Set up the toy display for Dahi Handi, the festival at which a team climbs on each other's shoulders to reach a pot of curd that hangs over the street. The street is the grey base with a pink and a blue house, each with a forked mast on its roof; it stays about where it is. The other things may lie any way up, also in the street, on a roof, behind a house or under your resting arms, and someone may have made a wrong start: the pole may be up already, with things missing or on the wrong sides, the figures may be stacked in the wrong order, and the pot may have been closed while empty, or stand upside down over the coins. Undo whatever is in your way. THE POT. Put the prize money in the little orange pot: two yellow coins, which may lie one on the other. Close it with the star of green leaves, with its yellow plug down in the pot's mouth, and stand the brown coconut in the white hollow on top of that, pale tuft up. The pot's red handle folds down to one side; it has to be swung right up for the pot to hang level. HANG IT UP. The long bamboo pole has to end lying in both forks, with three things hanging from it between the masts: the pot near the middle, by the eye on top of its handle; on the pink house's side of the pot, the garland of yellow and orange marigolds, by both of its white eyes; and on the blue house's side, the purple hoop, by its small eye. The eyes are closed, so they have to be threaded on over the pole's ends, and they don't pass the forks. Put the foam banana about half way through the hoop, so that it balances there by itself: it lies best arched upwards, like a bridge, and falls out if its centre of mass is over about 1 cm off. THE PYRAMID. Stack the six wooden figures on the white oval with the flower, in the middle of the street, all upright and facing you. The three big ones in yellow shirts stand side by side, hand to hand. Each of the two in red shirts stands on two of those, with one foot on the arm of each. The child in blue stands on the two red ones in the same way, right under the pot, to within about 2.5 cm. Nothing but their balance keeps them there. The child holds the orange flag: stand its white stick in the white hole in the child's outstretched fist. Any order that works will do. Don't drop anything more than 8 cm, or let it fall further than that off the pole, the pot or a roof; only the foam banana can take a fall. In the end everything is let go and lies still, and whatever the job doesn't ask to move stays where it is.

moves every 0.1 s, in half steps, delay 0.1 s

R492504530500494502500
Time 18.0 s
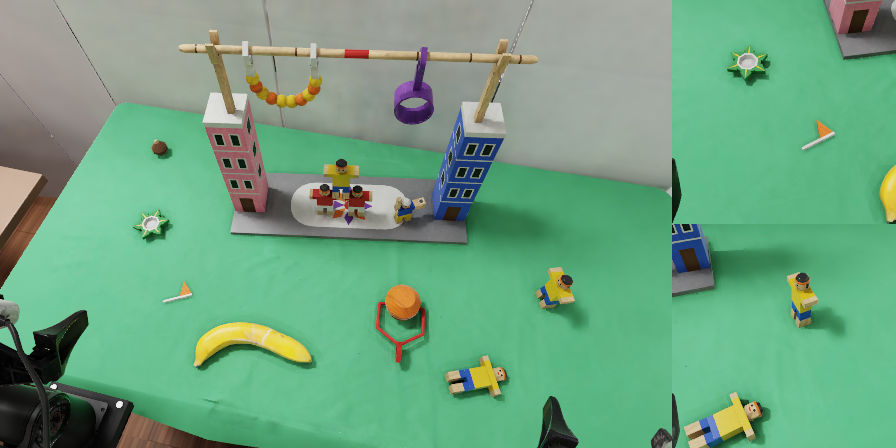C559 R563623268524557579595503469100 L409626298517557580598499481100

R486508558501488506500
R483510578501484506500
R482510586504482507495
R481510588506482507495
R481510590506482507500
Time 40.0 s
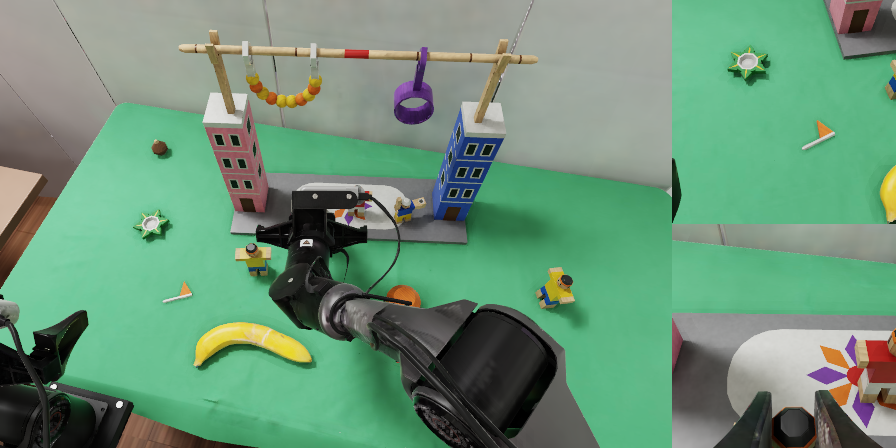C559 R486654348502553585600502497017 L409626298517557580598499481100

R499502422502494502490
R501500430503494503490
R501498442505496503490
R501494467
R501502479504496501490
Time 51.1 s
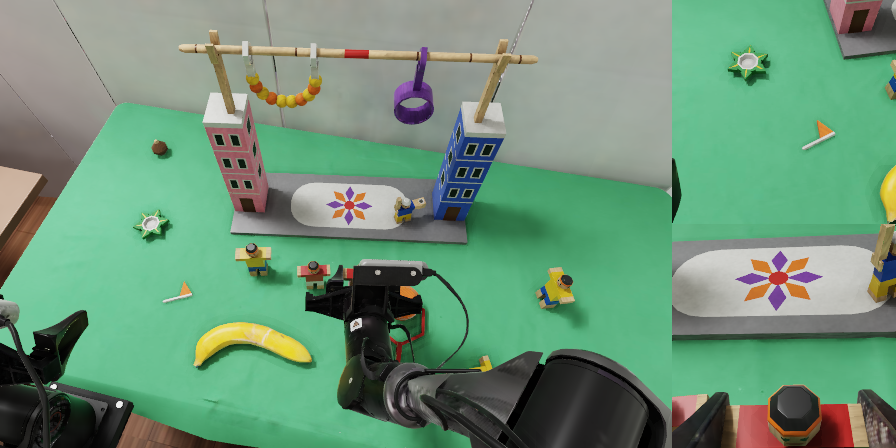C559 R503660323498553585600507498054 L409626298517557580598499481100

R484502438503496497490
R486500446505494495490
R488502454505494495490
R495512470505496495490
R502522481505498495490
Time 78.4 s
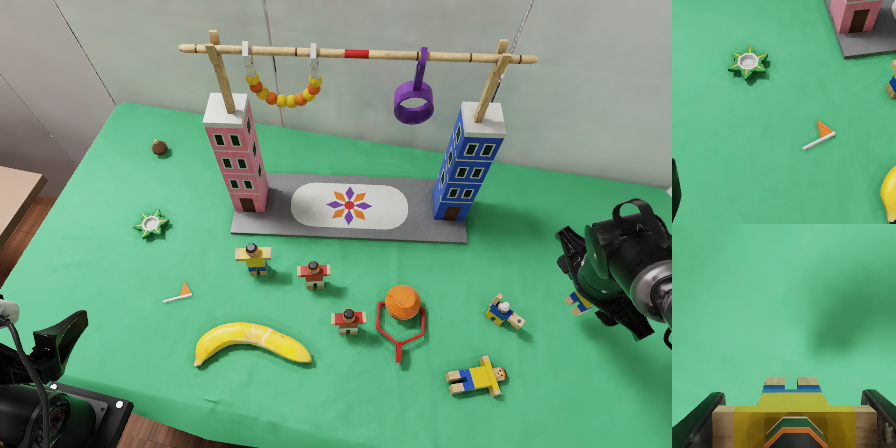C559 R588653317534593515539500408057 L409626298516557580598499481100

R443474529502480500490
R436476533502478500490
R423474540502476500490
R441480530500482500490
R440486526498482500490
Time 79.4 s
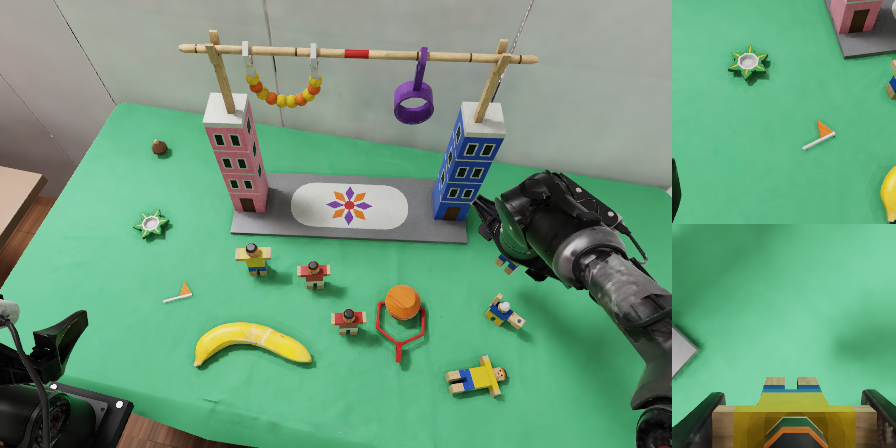C559 R563648330529592525563501422057 L409626298516557580598499481100

R420496528500480498490
R439494522500486498490
R439496520500486498490
R433498521500484498490
R422500526500480498490
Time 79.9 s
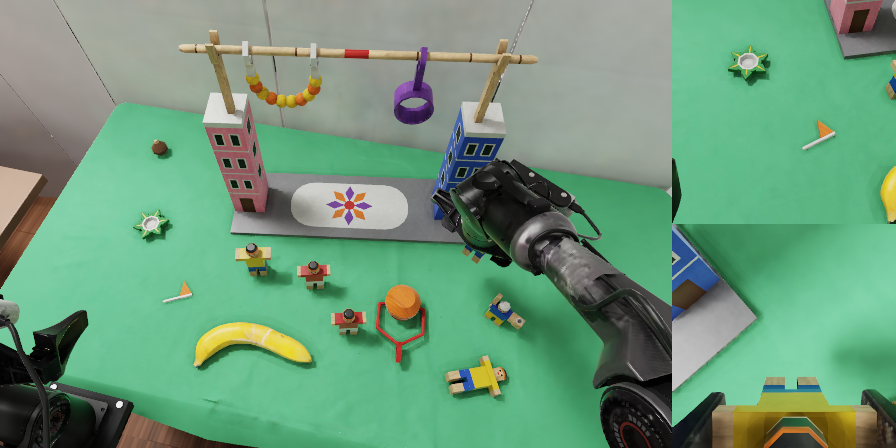C559 R549649336526592528572500431057 L409626298516557580598499481100

R441498519500484498490
R441500519502484498490
R433502519501484496490
R419504524501480496490
R438502518500484498490
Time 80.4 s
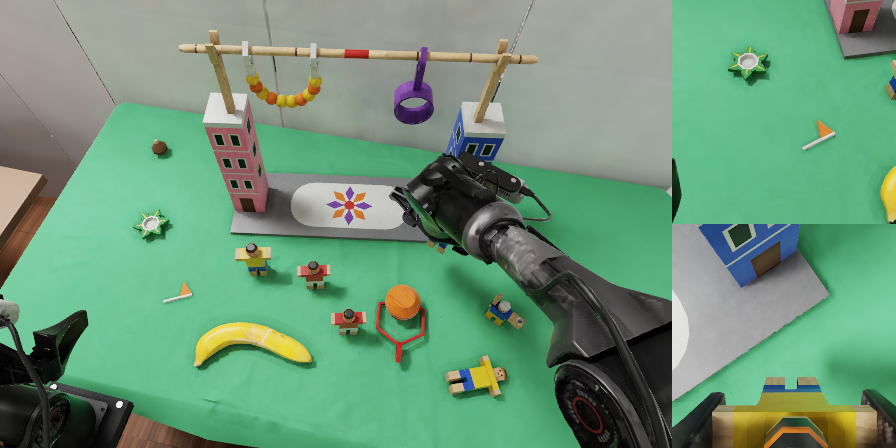C559 R534652341524592531580499441057 L409626298516557580598499481100

R438502518502484498490
R433502521502484498490
R419504524501480496490
R438500516501484496490
R440500517501482496490
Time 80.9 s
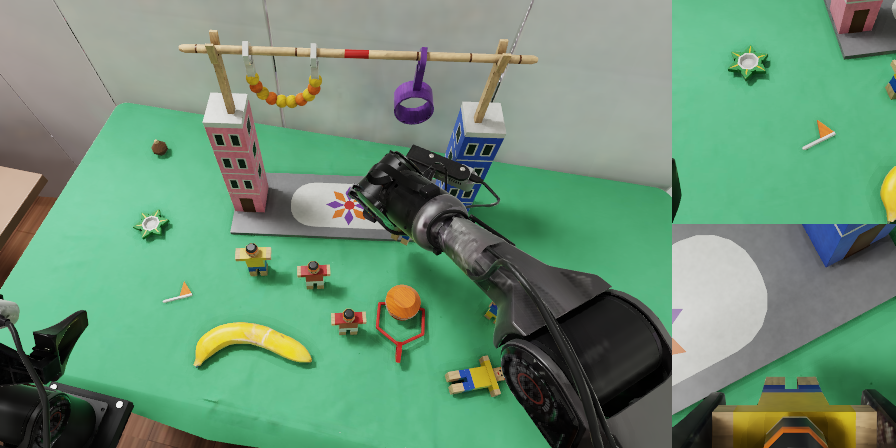C559 R520654346521592534586499449057 L409626298516557580598499481100

R435500523501480496490
R422502528501476496490
R440500517502480498490
R442500523500480498490
R438500532500478498490
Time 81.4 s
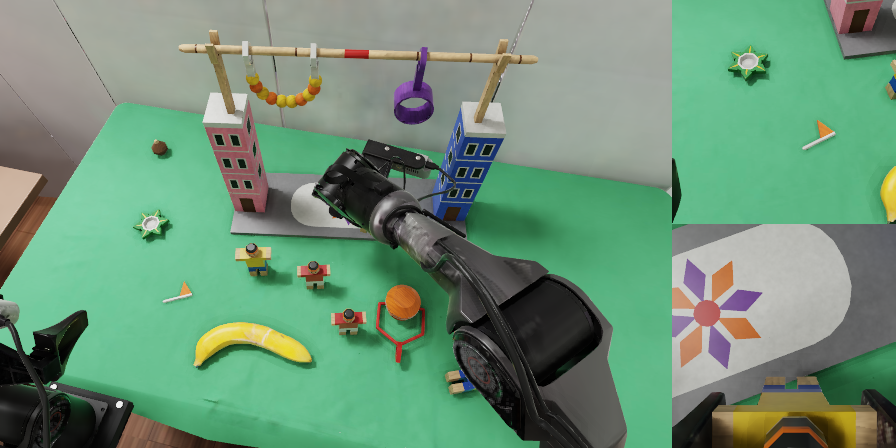C559 R508657352518591537592498460057 L409626298516557580598499481100

R425500541500474498490
R444500523500480498490
R465496537496476501490
R483494551494474501490
R486490558495472503490
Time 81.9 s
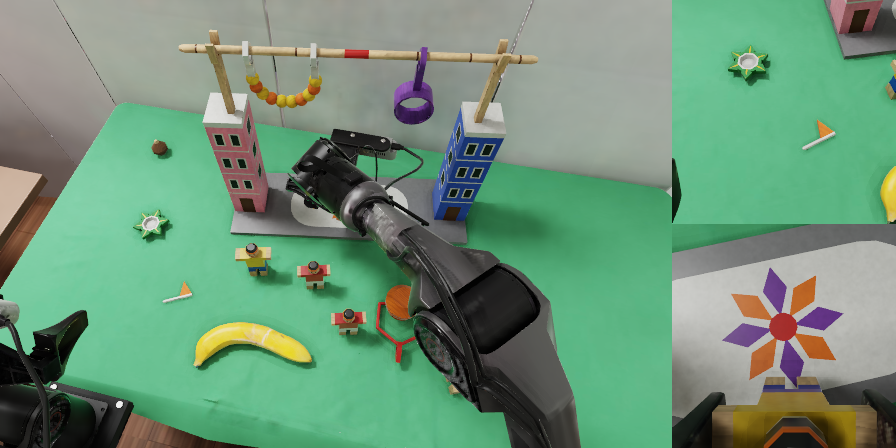C559 R498659361512591539597498476057 L409626298516557580598499481100

R507490550493476504490
R516490533493478506490
R517490523491480506490
R514488517493482506490
R507486511495488505490
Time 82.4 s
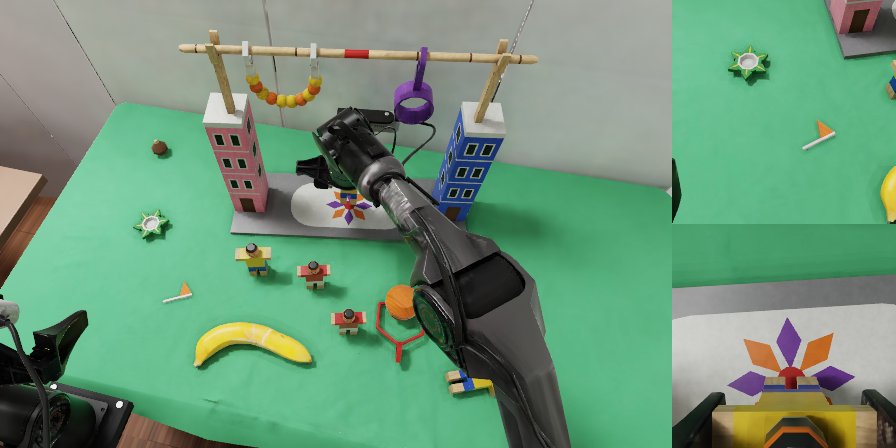C559 R502660370505594535599499488057 L409626298516557580598499481100

R498492502497492503490
R493500497498494502490
R493504495
R493506495
R491508498
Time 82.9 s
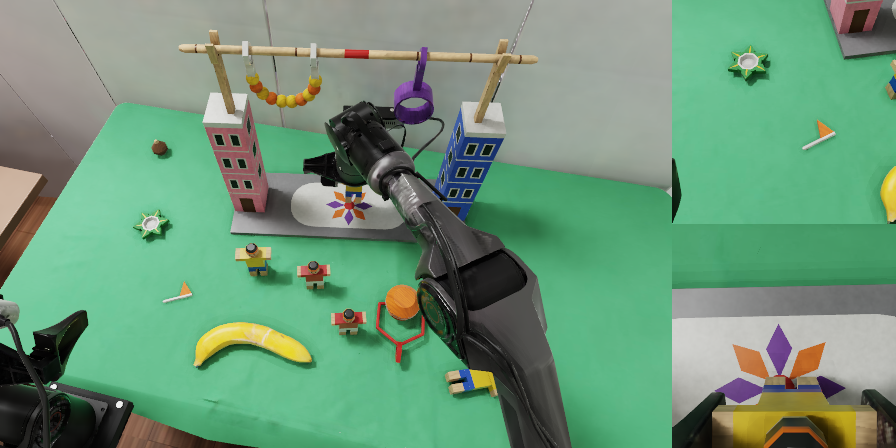C559 R503661370503594533600499491057 L409626298516557580598499481100

R492502500
R492498502
R492494502
R494492501
R494490499
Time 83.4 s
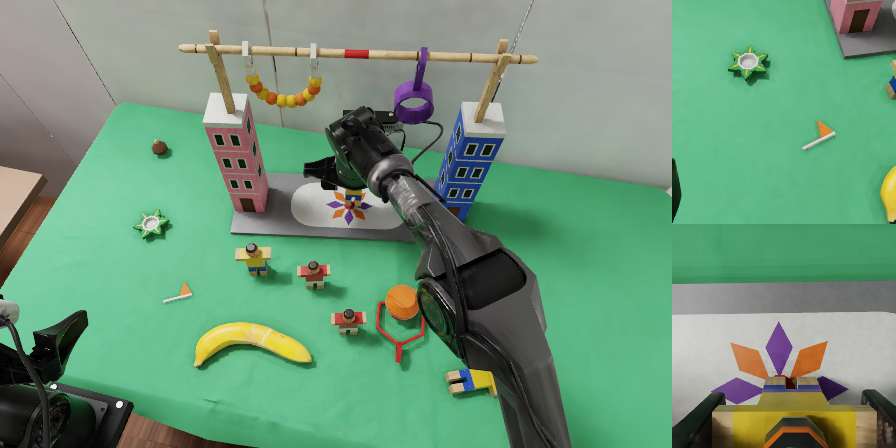C559 R503663370503594533600499492057 L409626298516557580598499481100

R492490500
R494490499
R494488501
R496490501
R496490501
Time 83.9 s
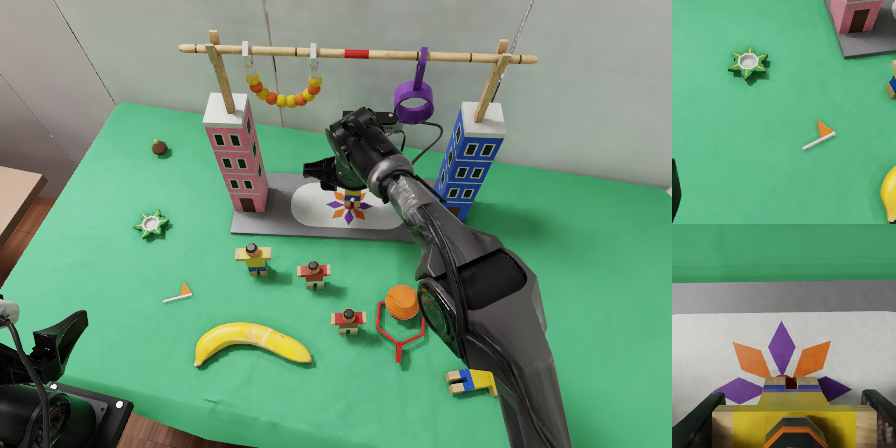C559 R502663370502594533600500492057 L409626298516557580598499481100

R498492500
R498496500
hold
hold
hold
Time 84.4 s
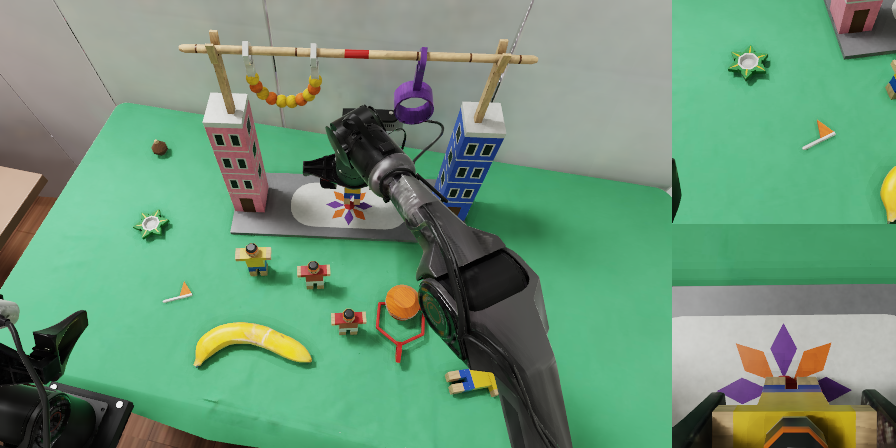C559 R502662370502594534600501492057 L409626298516557580598499481100

R496508499
R491512498
R489516496
R491518496
R495522497
R500526498
R502528498498500498490
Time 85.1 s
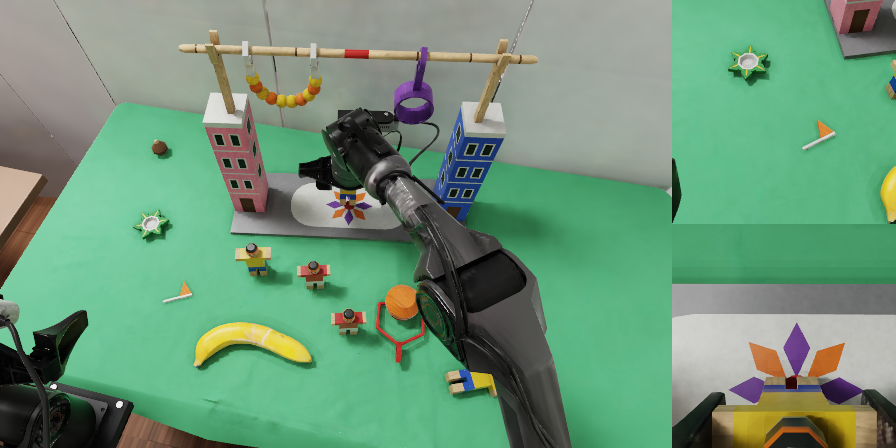C559 R500663370501594535600502494057 L409626298516557580598499481100

R503524497
R504520499
R504516499
R504516499
R504514499
R504514499
R504512499
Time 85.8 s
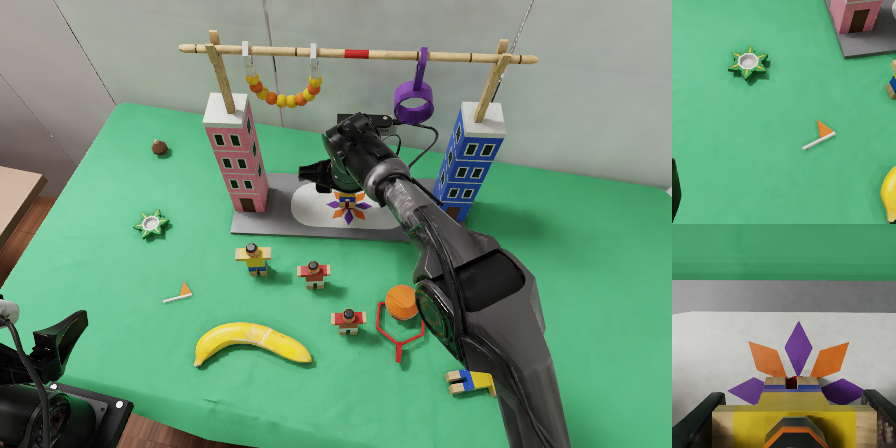C559 R500665370501594534600501494057 L409626298516557580598499481100

R502508500
R502504500
hold
hold
hold
R502498502500500500526 L513514522499502496492
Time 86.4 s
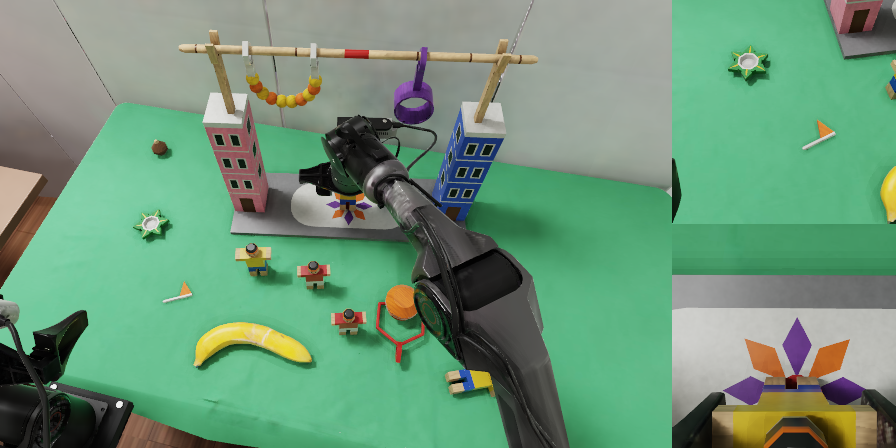C559 R500666370501594533600501494057 L409626298516557580598499481100

R502500502500500500526 L529530545497506495492
R500500500500500500521 L537536557496508493500
R501484496 L543538562498508490491
R500470490 L543538564497510488491
R498458484 L544540566499510486500
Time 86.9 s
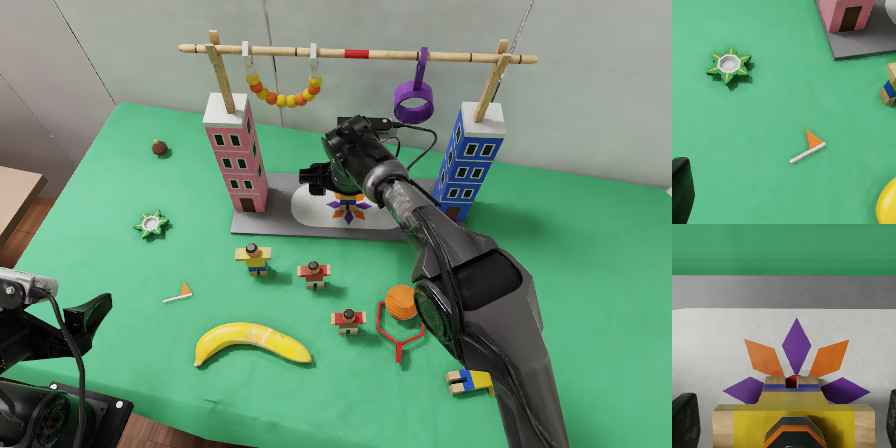C559 R500665370501594534600501494081 L415635308521560577597495477084

R498464484 L533526548499506488500
R492468475501500494500 L533528548500506490492
R488472466504498489500 L538536551497506488492
R487474462505498487500 L538540551499508488500
R491474443509500484500 L542542550500506490491
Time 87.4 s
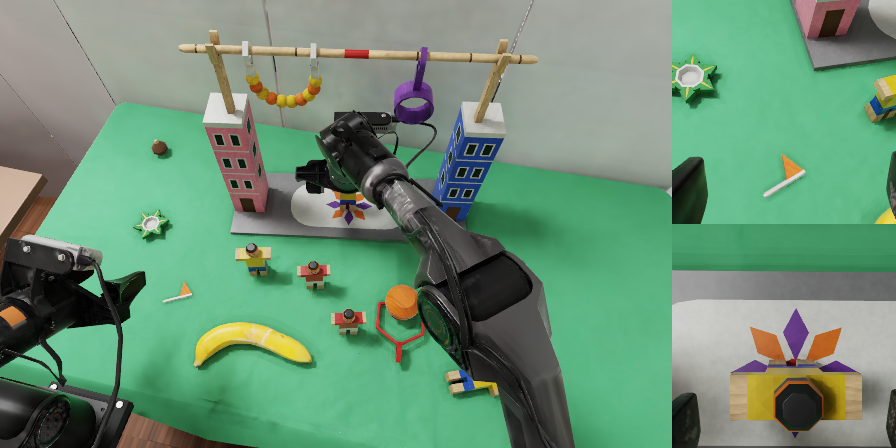C559 R499660365505593536600497494081 L422643318529560574595487473076

R494476428511500483500 L546546551500504490491
R495480442510502488500 L537534539500502492500
R511472446509502494500 L536528533501498494491
R531466446508502498500 L539528528499498496491
R543462443506504501500 L543530525
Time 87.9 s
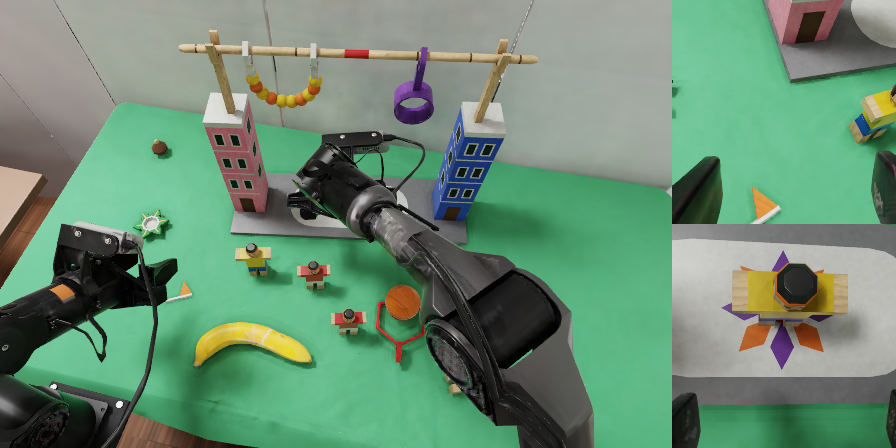C559 R501656352514591540599488494081 L431651325534560572594483469060

R548458448507504503500 L548530520500492498500
R552458449505504503500 L548528514500488502500
R559458452505504503500 L544530513499484506500
R546470467503504503500 L527520512499486504500
R548470467503504503500 L537516508501486506500
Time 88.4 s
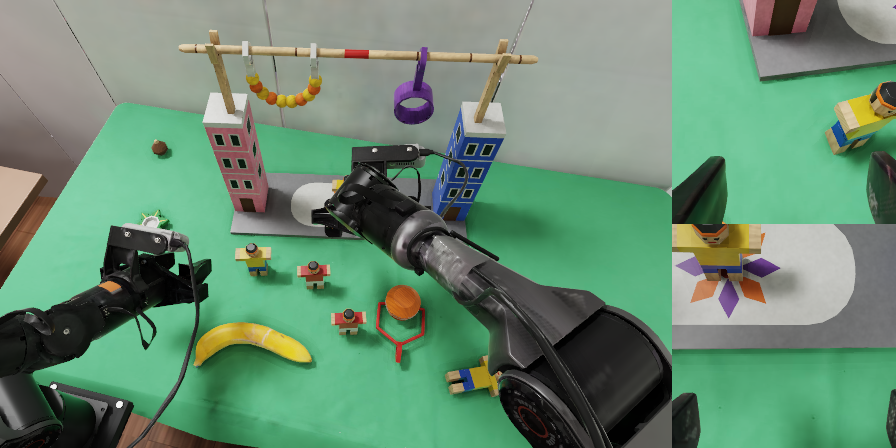C559 R512648342513590543599490491081 L441658328530563572595484474059

R553468461503504503500 L551522501502484508500
R561464453503504505500 L561526499502480508500
R546472467503504503500 L539520499501482506500
R545474465503504503500 L537522500504480507500
R550474460503502503500 L541530499505476511500
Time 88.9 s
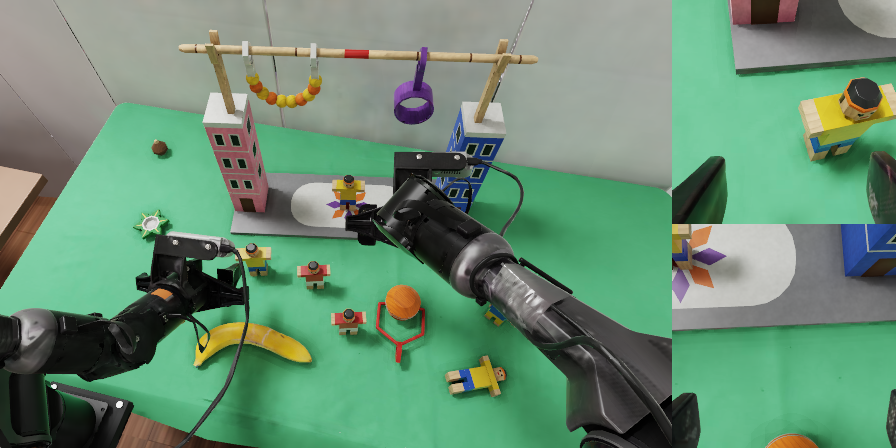C559 R522642335513589544599492487081 L450663327520563575598490482059

R561470451503502505500 L549538499505472513500
R544476466 L531526499504478509500
R543476464501502506500 L523526503504480509500
R550476458503502505500 L524530505505480511500
R558472450503504505500 L528536506505478513500
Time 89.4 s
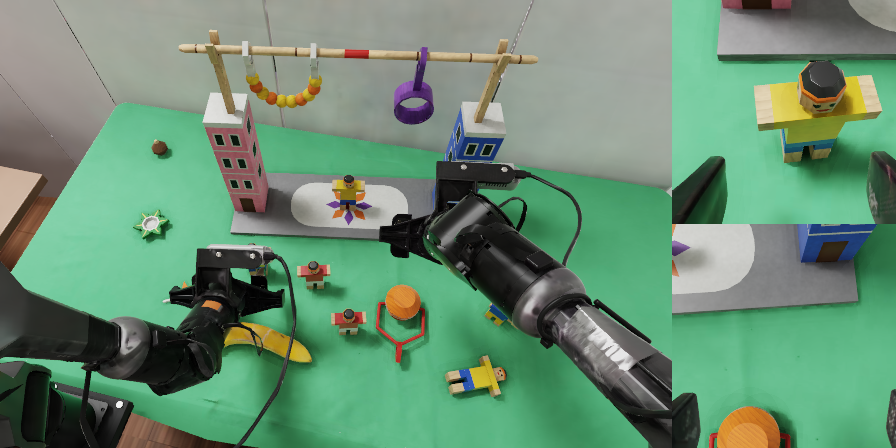C559 R533636327511588546599496485081 L458669328504562578600498497059

R543480464 L519526502504484509500
R543480464503502503500 L506512501503492505500
R552478456503502503500
R562474447505504505500
R543480462
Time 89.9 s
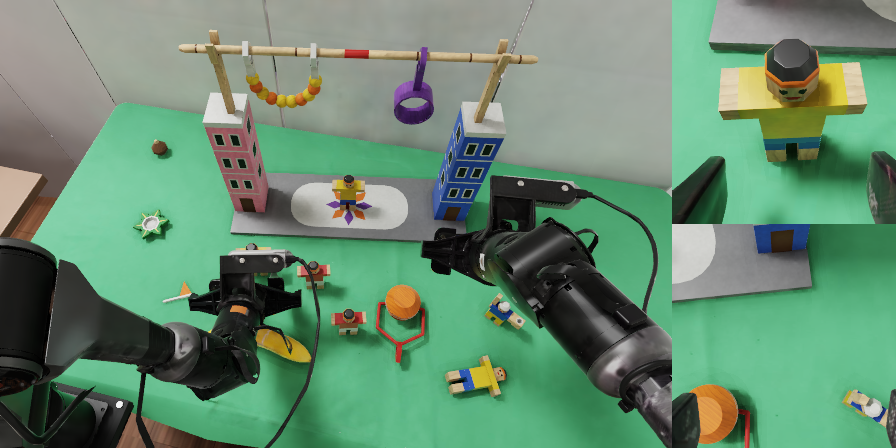C559 R545631318510586549598499481081 L460673328496561579600502503059

R540482460503504503500
R547482455505504503500
R557478444505506503500
R541484456
R539486452502504502500
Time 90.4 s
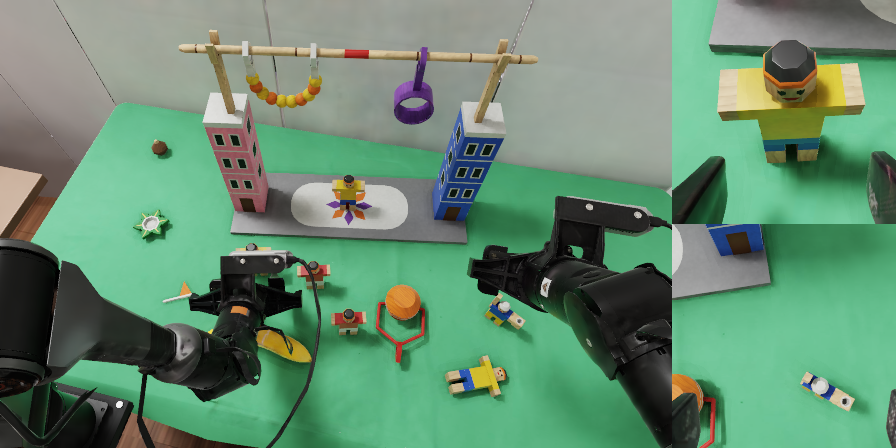C559 R555626310511584554597503477081 L460673328496560580600503503059

R545484445504506499500
R550484438504508499500
R536488451
R527490455502504500500
R521492458502504502500
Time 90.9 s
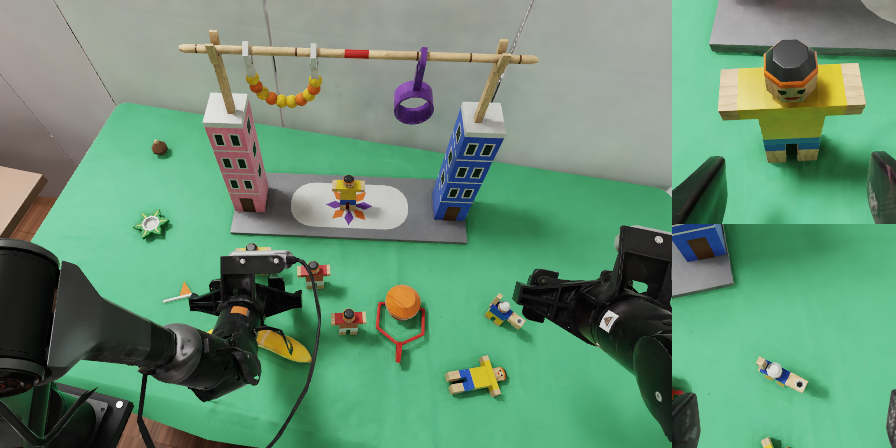C559 R564622301514581557596503472081 L460673328496560580600503503059

R520494461502506502500
R515496466
R510498471500502500500
R507498476
R505498478500502500500
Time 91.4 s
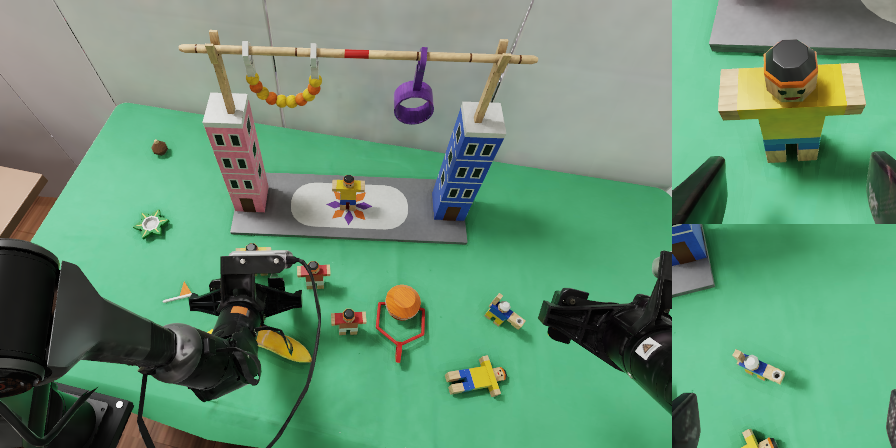C559 R569619296517579559595504468081 L460673328496560580600503503059

R504498481
R504500481498502502500
R504500481
R499502486498500502500
R496502491
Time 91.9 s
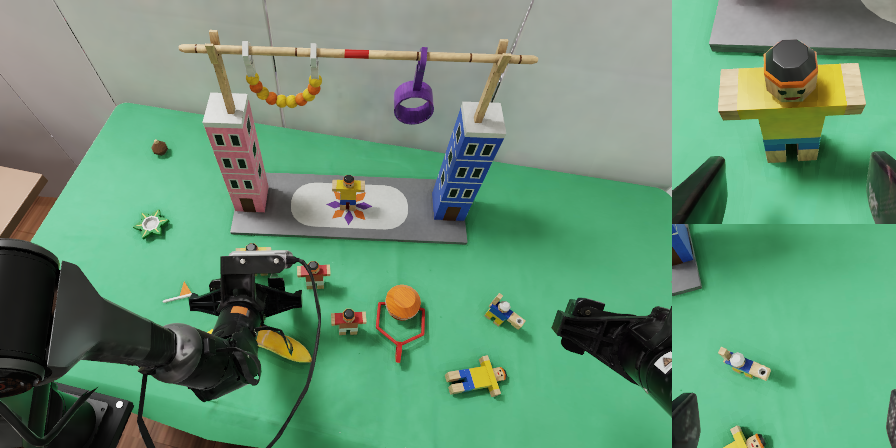C559 R571618293519578560594504466081 L460673328496560580600503503059

R494504493
R495504495
R495504495
R493504495
R495504497
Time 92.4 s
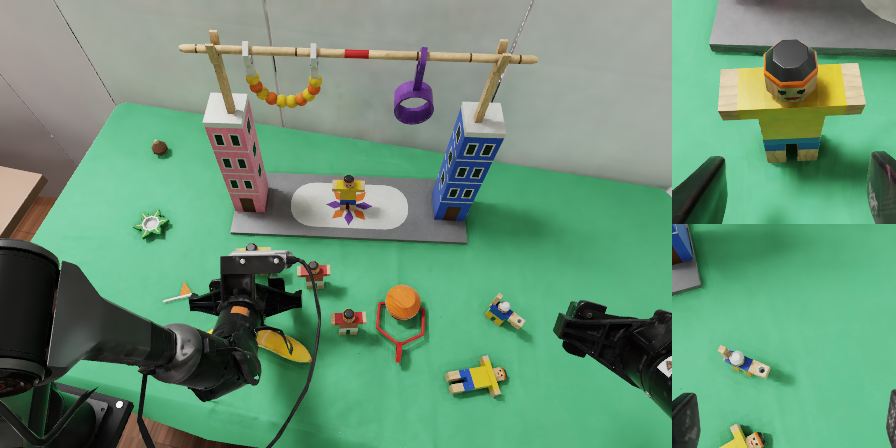C559 R571619292519578559594504466081 L460673328496560580600503503059

R498502498
R498500498
hold
hold
hold
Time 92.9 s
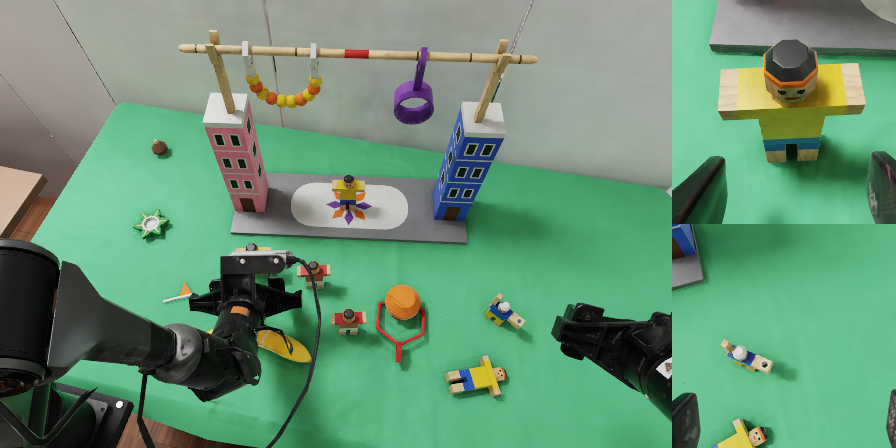C559 R570619292518579559594504466081 L460673328496560580600503503059

hold
L499510515500498500500
L496520528
L497518525
L499518525
L503520524498500498500
L506520519
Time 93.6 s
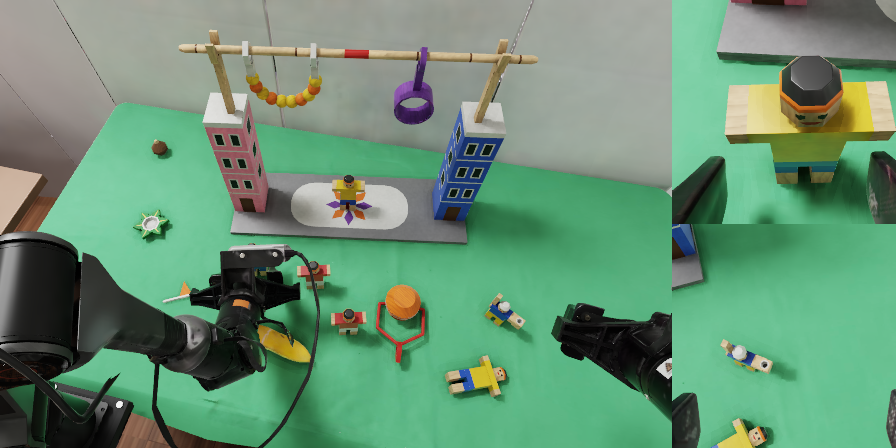C559 R570619292518579559594504466081 L459676333493560580600503506059

L506520519
L505518515
L505516515
L505512511
L504514509
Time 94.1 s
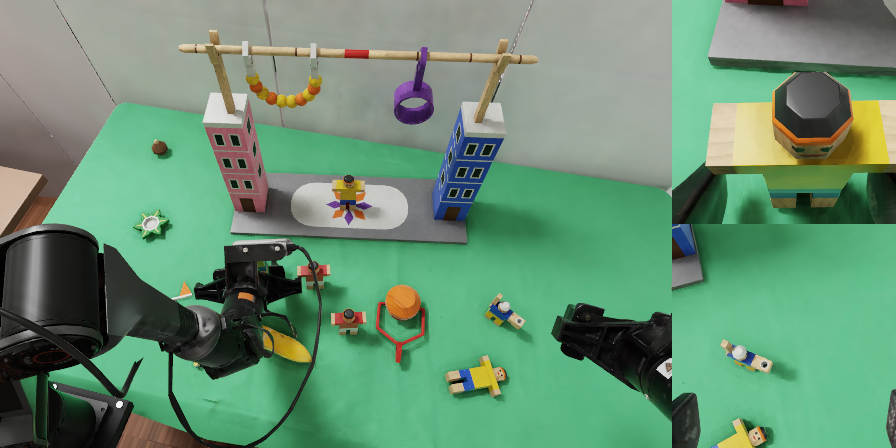C559 R570619292518579559594504466081 L459678336493560580600503507059

L504516509
L504516509
L506512507
L507508503
L506506501
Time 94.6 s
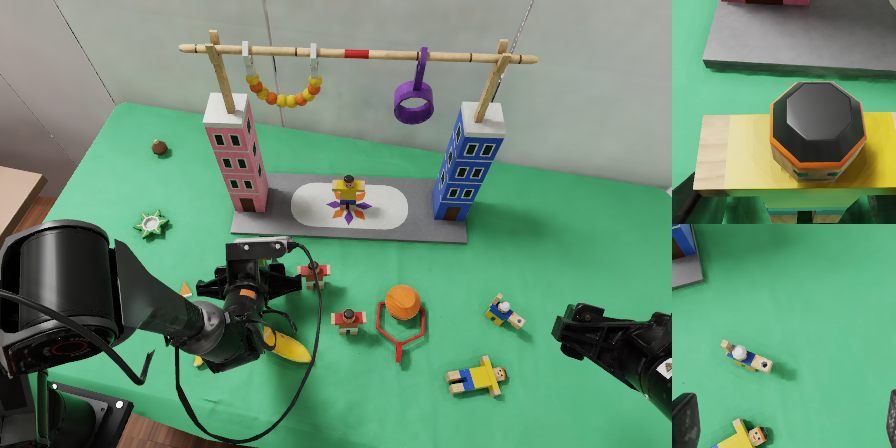C559 R570619292518579559594504466081 L459680338493560580600503506059

L504504499
L504504499
L504504499
L504504499498502500460
L502502500500502500460
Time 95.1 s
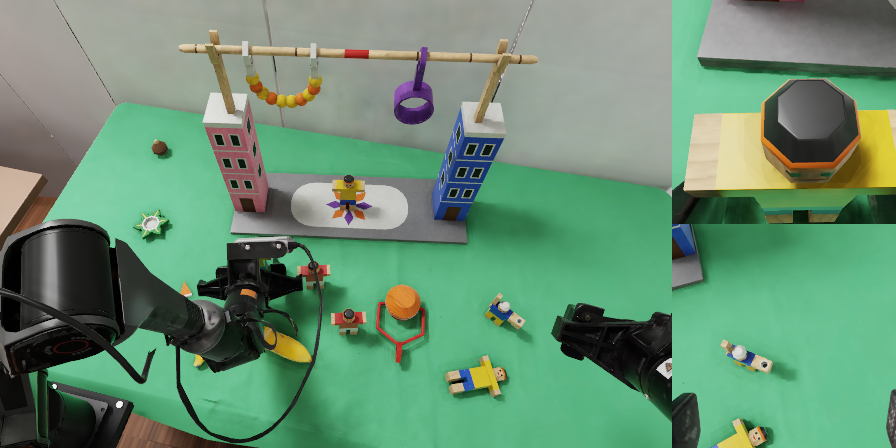C559 R570619292518579559594504466081 L459681337494561579600503506044

L502500502500502500460
L500500500500500500471
L498500500500500500471
L498500500500500500472
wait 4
L498478500
L498454500
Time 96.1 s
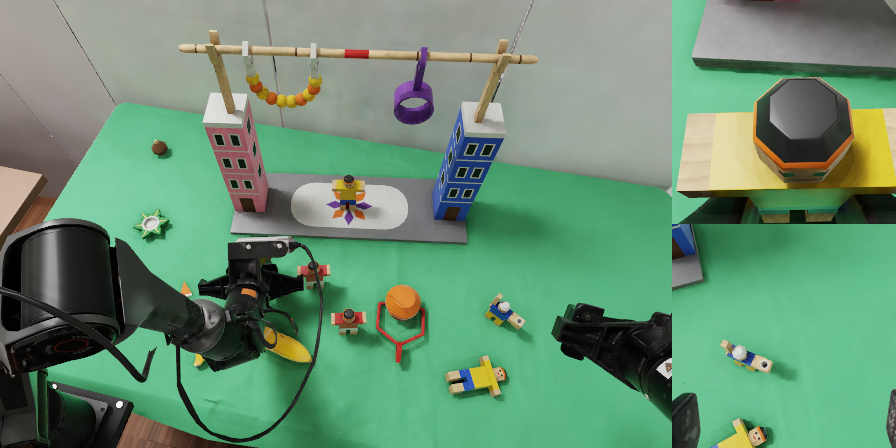C559 R570619292518579559594504466081 L460680338495561579600502505030

L507434513494504493490
L512428526489506486490
L529444545488508484490
L546458557491510488490
L553470562493510489490
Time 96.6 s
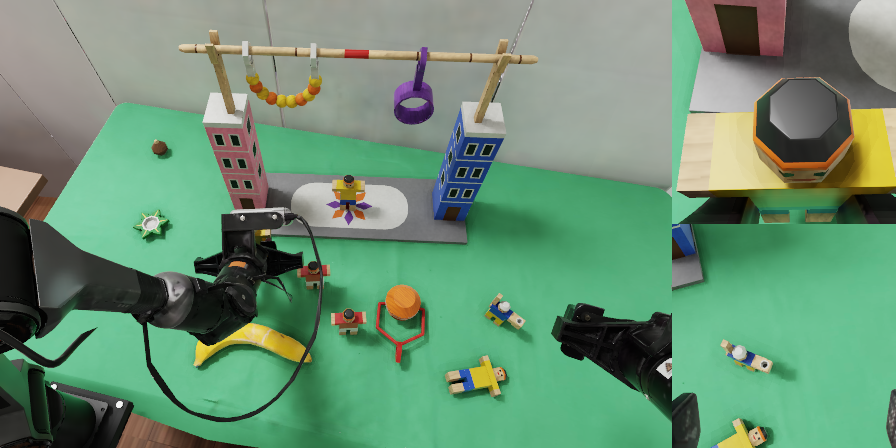C559 R570619292518579559594504466081 L464669344502565576600495502030

L555482563497508495490
L558494565500506498490
L552502556
L550506557503504503490
L548506559503504505490
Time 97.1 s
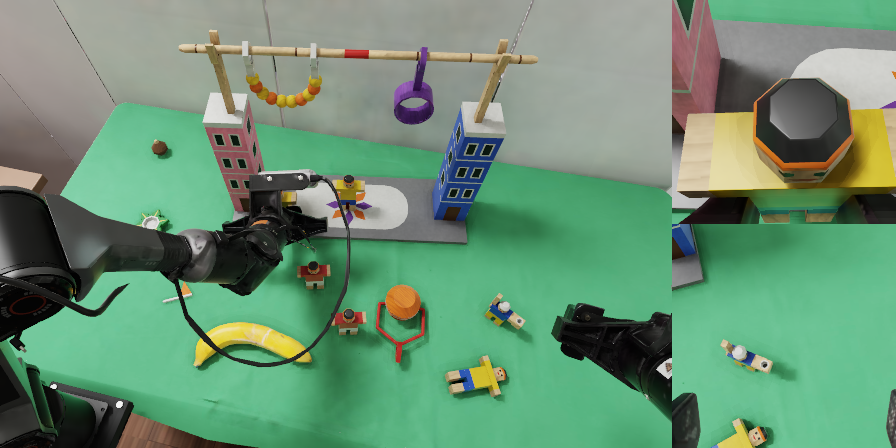C559 R570619292518579559594504466081 L474668357506565576600493498030

L537504545503502503490
L532502542503502505490
L530500541505502505490
L527498537505502505490
L520498532506500509490
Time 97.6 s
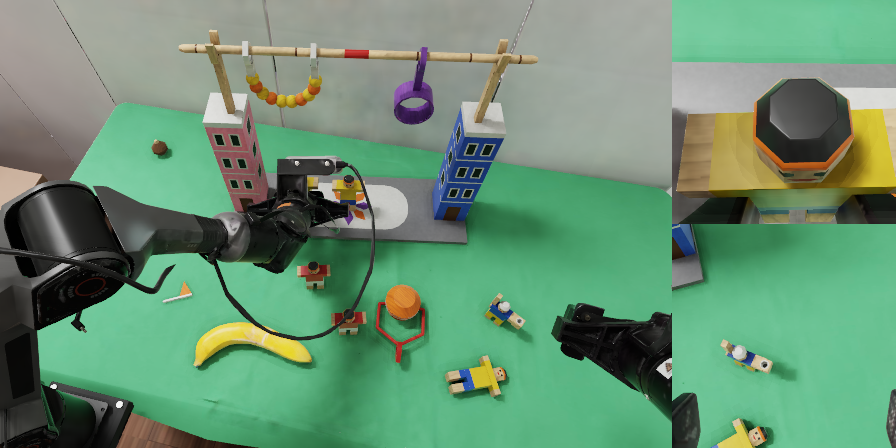C559 R570619292518579559594504466081 L482670366506564577600497495030

L515496529507498511490
L512496526508498510490
L506494517506498507490
L502500510
L499504506
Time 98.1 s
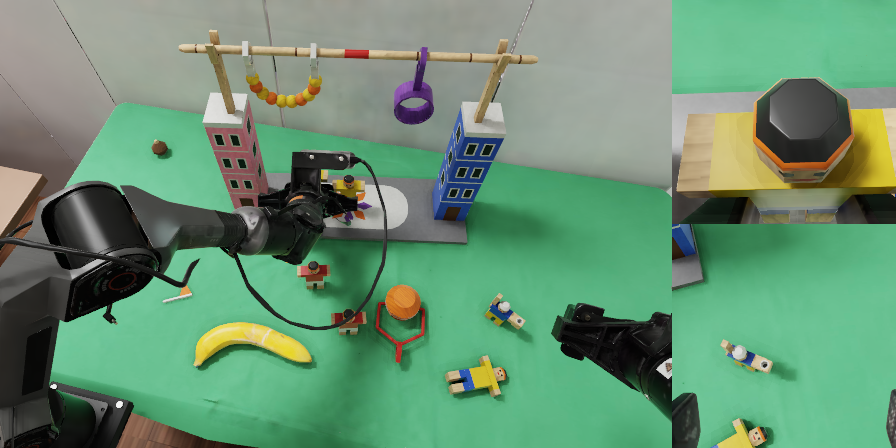C559 R570619292518579559594504466081 L484671370503562579600502494030

L499508506
L499508506
L501506506
L503502505
L503496503
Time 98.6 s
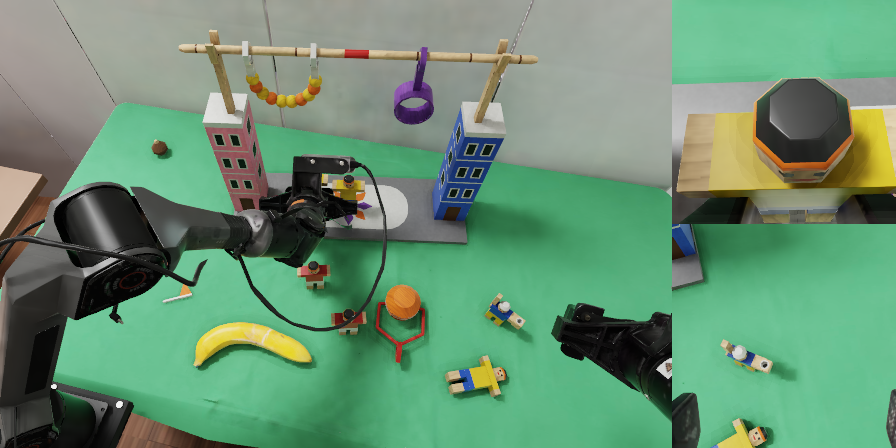C559 R570619292518579559594504466081 L483674370502562578600503495030

L503492503
L501492506
L501490506
L501490506
L501492504
L501494504
L500496502
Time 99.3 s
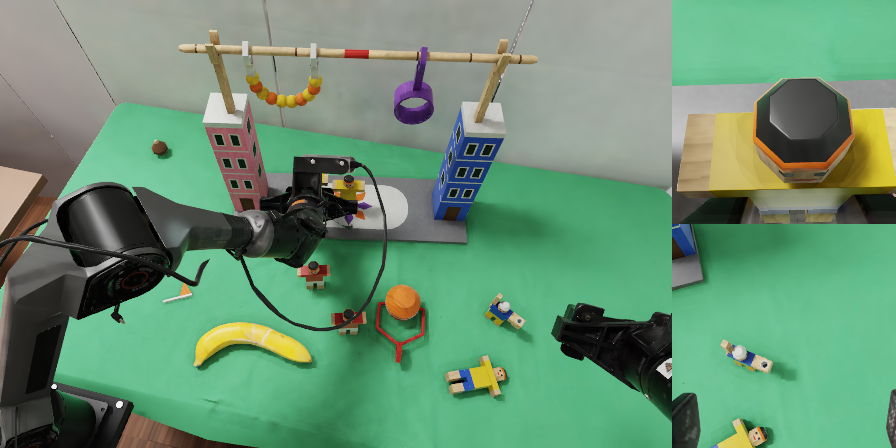C559 R570619292518579559594504466081 L483674371502561579600503495030

hold
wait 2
L504506499
L506512499
L506512499
L505516497
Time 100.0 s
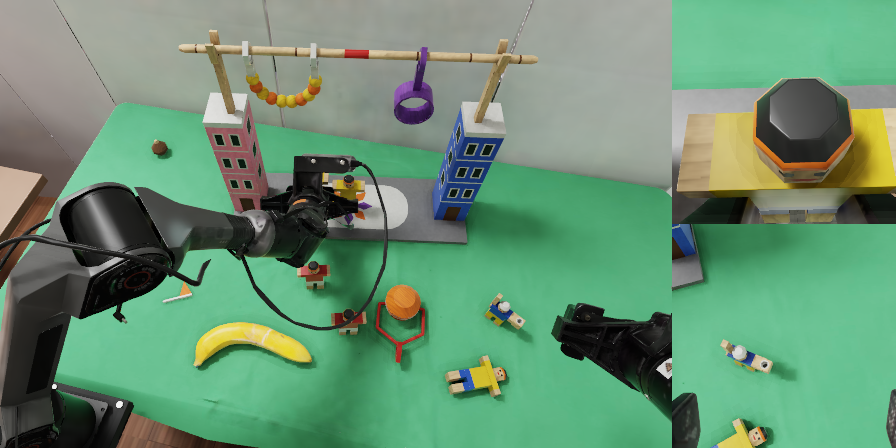C559 R570619292518579559594504466081 L484675371501561579600503496030

L507516496
L507512496
L507514494
L505514495
L505512495
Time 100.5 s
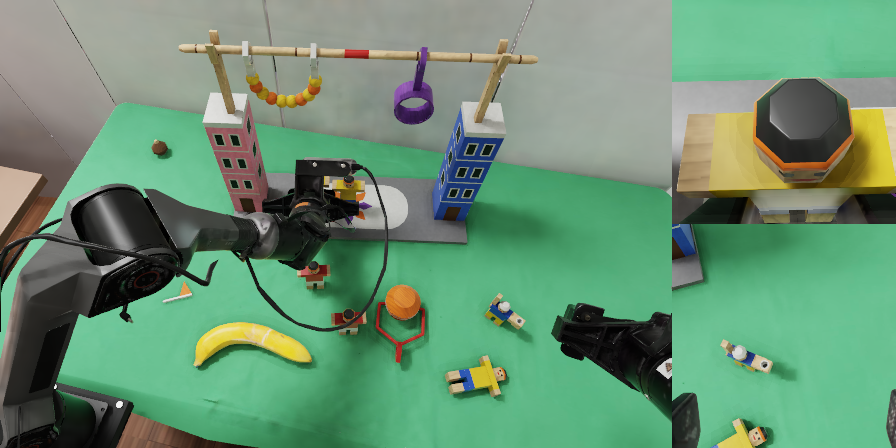C559 R570619292518579559594504466081 L484677371501561579600503496030

L505508495
L505504495
L505504495
L505504495
L503502497
hold
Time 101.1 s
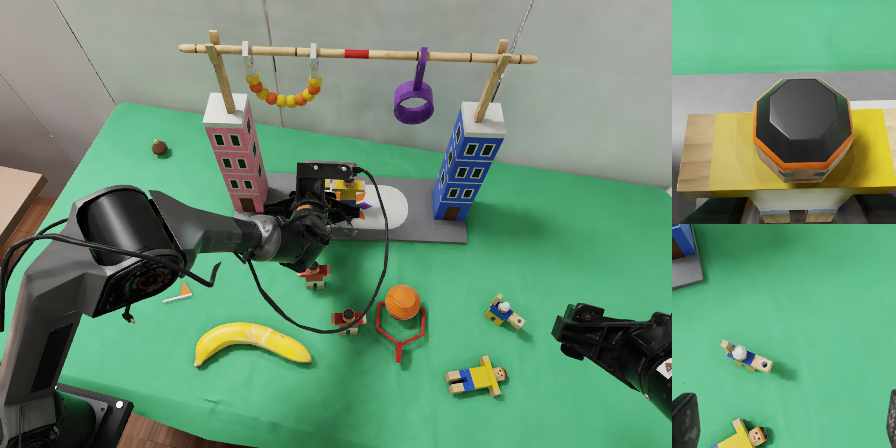C559 R570619292518579559594504466081 L484678371502561579600503496030

hold
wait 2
R498522500492510512500 L500500500500500500523
R496544499484520522500 L500502500500500500523
R491560498480528531492 L498486482500500500518
R487572497475530534492 L496472462
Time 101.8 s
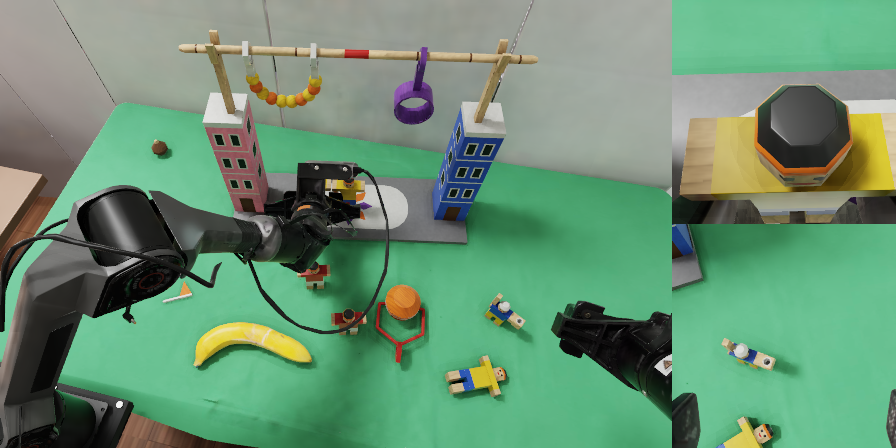C559 R570622292516582555590510459078 L485678371502561579600503496051

R482578494471530535491 L494458446
R480578492471532535495 L492450438
R478578493471532535493 L485448434497504497500
R475578491471532533495 L477446433496510493500
R475570491472528531493 L452454451493516487500
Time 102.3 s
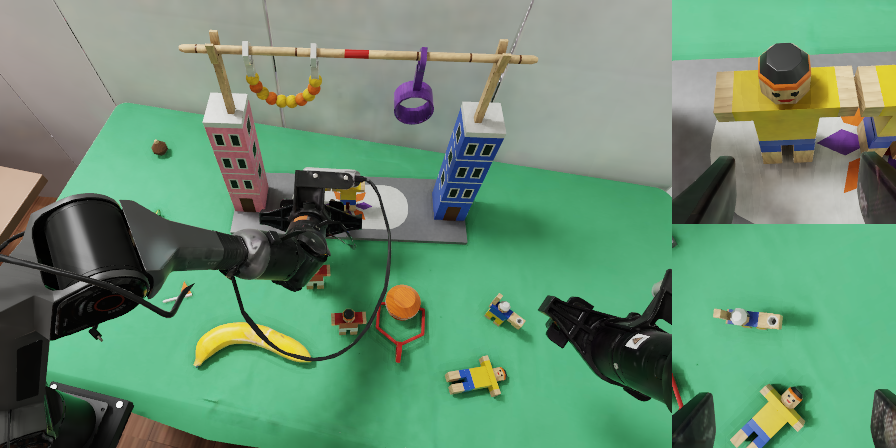C559 R568635292506592538575520437065 L484667359505560580600502493051

R475562491473526527495 L436464471492520483500
R477556491475524524500 L430472481492522481500
R477552489476522522495 L424474488491518486500
R477550487478522521495 L421474487491516488500
R477550487478522521500 L421474487492516490500
